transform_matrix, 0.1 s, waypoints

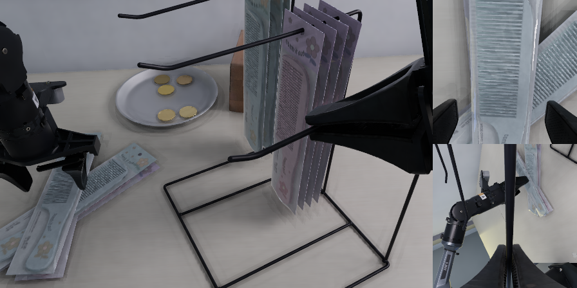R 197 -105 283, 43 78 -46, -43 -27 -86, 4. L 353 215 50, 6 1 -100, 2 -100 0, 73. Camera 5 -34 450, 72 3 -69, 0 -100 -4
right matrix: 0.792 -0.431 0.433 0.197 -0.570 -0.268 0.777 -0.105 -0.219 -0.862 -0.458 0.283; gripper: 0.004
left matrix: 0.998 0.024 0.061 0.353 0.023 -1.000 0.005 0.215 0.061 -0.004 -0.998 0.050; gripper: 0.073

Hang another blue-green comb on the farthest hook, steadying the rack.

right matrix: 0.792 -0.436 0.429 0.196 -0.570 -0.273 0.775 -0.105 -0.221 -0.858 -0.464 0.282; gripper: 0.000
left matrix: 1.000 0.022 -0.002 0.350 0.022 -1.000 0.002 0.214 -0.002 -0.003 -1.000 0.038; gripper: 0.074
